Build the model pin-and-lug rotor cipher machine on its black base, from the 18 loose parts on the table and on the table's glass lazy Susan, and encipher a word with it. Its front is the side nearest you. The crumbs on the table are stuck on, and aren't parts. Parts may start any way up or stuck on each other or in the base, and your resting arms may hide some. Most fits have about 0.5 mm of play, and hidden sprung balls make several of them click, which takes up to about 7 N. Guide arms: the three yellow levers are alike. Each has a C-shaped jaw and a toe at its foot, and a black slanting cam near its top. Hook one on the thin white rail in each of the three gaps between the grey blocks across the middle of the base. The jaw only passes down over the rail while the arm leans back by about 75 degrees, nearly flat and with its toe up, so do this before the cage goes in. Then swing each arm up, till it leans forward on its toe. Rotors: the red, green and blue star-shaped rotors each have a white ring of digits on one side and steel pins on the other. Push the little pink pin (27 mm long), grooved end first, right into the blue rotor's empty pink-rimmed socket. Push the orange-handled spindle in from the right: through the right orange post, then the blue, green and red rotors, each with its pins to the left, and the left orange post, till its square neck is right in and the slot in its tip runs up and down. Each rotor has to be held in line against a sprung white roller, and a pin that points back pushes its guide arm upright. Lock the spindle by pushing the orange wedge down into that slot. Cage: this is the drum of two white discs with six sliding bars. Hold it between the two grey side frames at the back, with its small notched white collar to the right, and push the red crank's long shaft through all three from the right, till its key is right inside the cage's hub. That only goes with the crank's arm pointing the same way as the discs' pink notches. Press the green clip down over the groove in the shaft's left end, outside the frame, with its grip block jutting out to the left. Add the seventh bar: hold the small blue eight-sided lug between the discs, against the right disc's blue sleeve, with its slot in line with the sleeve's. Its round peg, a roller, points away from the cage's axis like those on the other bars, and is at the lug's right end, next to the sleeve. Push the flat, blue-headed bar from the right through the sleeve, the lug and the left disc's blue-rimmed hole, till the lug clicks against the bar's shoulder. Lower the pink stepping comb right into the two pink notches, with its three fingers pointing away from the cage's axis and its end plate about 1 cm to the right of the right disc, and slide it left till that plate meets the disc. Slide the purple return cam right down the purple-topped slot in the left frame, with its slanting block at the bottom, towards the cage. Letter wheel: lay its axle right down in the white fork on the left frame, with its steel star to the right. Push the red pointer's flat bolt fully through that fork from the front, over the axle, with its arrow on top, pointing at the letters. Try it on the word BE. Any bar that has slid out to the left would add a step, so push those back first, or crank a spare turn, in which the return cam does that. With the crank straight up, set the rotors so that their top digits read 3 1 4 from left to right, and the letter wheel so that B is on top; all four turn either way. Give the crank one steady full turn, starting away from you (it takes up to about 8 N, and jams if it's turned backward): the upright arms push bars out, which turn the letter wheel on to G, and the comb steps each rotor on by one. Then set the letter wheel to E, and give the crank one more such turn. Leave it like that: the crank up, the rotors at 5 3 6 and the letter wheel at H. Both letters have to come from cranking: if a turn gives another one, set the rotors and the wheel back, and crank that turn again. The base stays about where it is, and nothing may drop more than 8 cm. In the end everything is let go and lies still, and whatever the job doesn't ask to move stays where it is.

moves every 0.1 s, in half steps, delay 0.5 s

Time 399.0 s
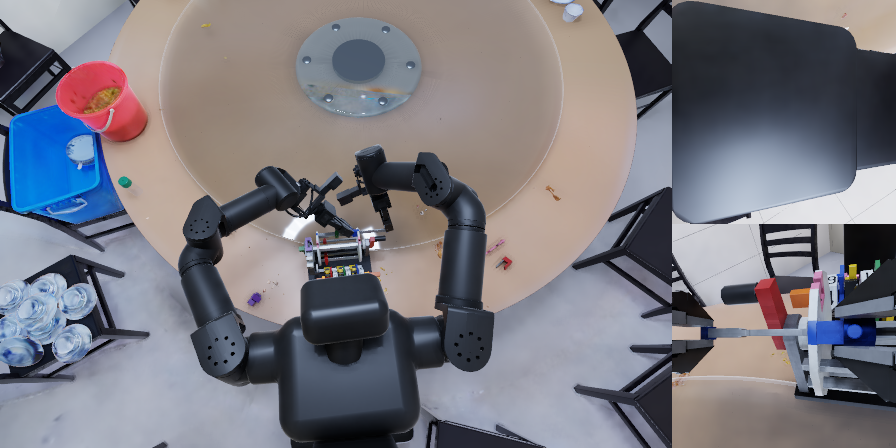C571 R541773342531569434494571571012e564679329 L509774340575549456505429430018e417707312

hold
hold
hold
hold
hold
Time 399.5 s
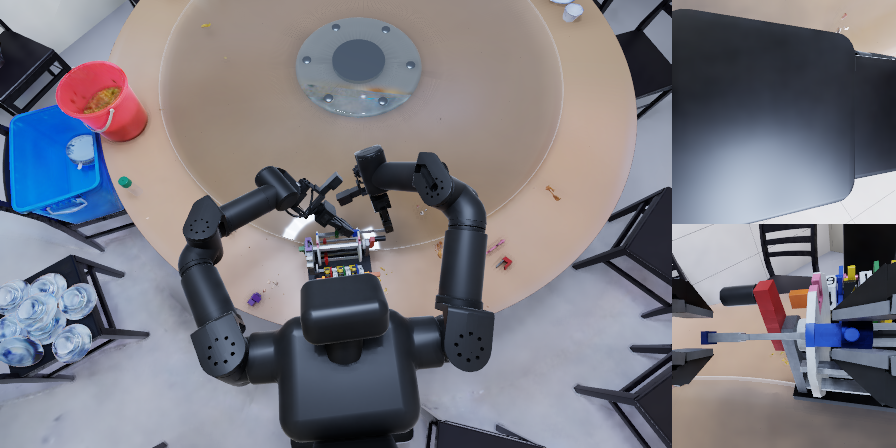C571 R541772342531569434494570571029e564679329 L509774340575549456505429430018e417707312

hold
R498498502500510510500
R498496504499518518500
R498496504497524524500
R496500500497524526500
R498500500499526526500
R498498500499526526500
R500498500497524526500
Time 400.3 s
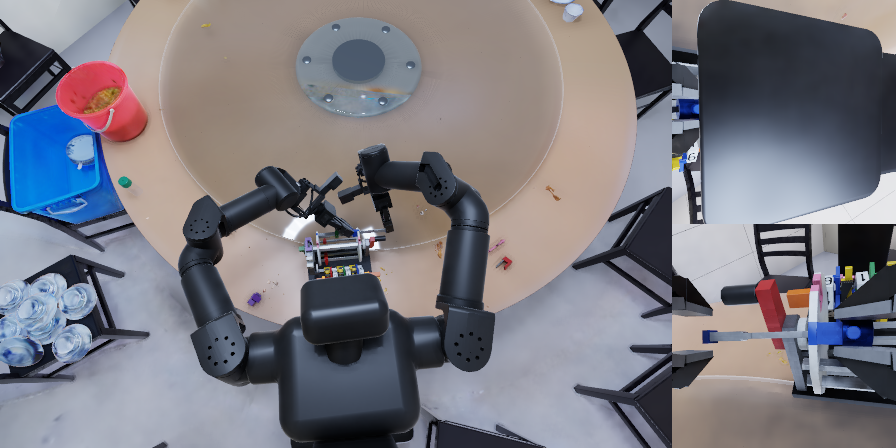C571 R541772343525570433494570571030e567679329 L509774340575549456505429430018e417707312

R500498500497524526500
R500500502497526526500
R500500502497526528500
R502500500499526526500
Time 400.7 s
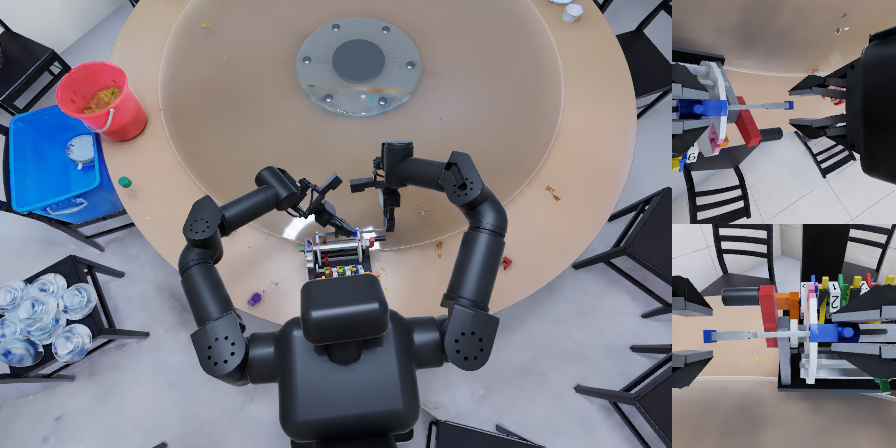C571 R541772343499571430494570571030e579681327 L509774340575549456505429430018e417707312

R504498502499526526500
R500498500498514516500
hold
R496498502
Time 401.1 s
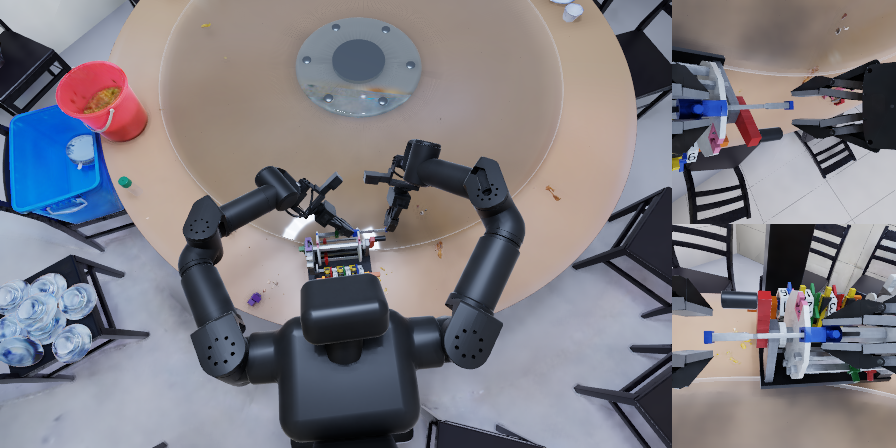C571 R541772343473567431493571570030e590684323 L509774340575549456505429430018e417707312

R496498502
R496498500
hold
hold
